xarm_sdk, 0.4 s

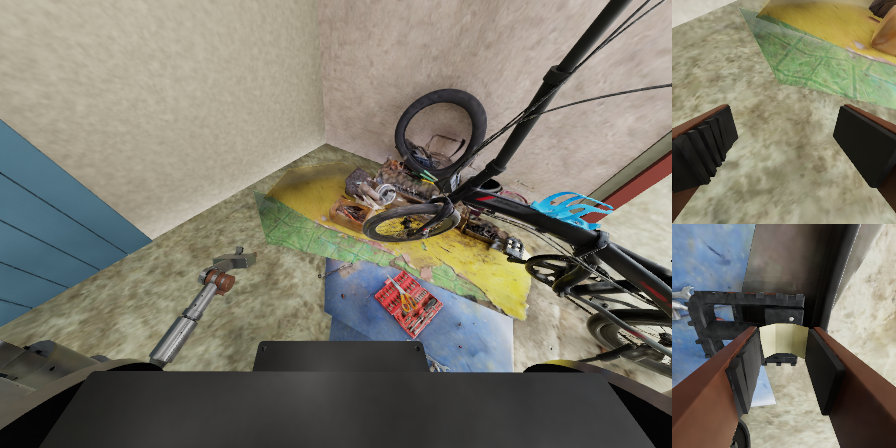R 64 -571 181, 0 -1 -100, -65 -76 1, 30. L 651 455 220, 73 0 -68, 1 -100 1, 72. Base. Camera 154 0 1004, 66 2 -75, 0 -100 -2
right.set_servo_cartesian([64.2, -571.5, 181.4, 179.6, -0.4, -40.9])
right.set_gripper_position(357)
left.set_servo_cartesian([650.6, 454.8, 219.6, 178.9, -46.8, 1.4])
left.set_gripper_position(850)
base.move(0.0, 0.0, 0.0)

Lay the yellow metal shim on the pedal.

right.set_servo_cartesian([63.0, -568.2, 161.9, 179.7, -0.3, -40.8])
right.set_gripper_position(294)
left.set_servo_cartesian([650.7, 454.7, 219.6, 178.9, -46.7, 1.3])
